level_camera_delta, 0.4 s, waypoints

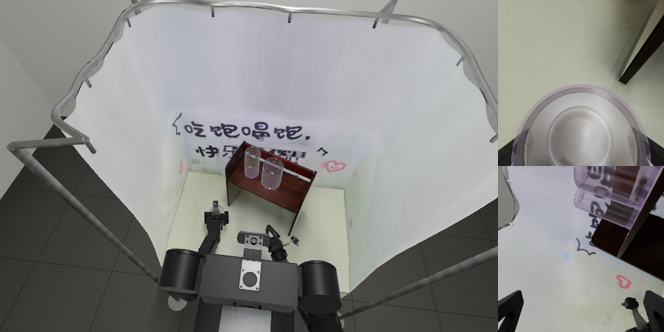R 113 1176 480, -37 -41 83, 12 87 48, 100. L -144 1400 657, -3 69 72, 100 0 4, 80. Camera 1461, 2 82 57, 100 -2 0

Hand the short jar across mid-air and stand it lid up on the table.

R500500500500500500500 L500502498498500499520
